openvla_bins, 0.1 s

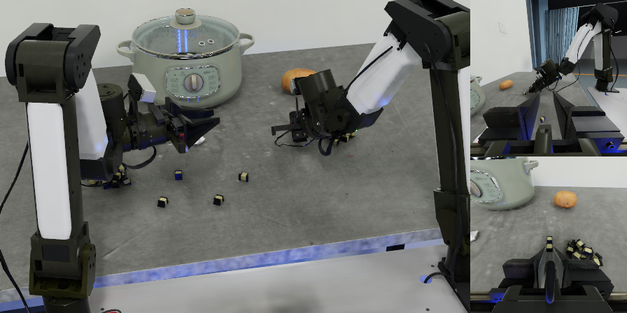R 138 -56 1432, -18 5 98, 97 -12 19, 12. L -42 -65 1209, 92 -21 32, 38 50 -78, 25. Camera 748, 0 -85 -53

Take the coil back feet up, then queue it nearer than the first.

128 129 130 128 128 128 0 128 128 128 128 128 128 74
